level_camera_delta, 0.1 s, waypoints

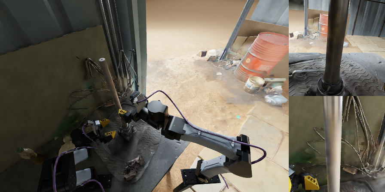R -92 469 373, -77 8 64, 64 -3 77, 92. L -230 687 372, 85 -1 52, 52 -14 -84, 92. Camera 871, -2 74 67, 100 3 0

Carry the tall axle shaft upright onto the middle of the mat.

R497501495493496503501 L500511499493500499501
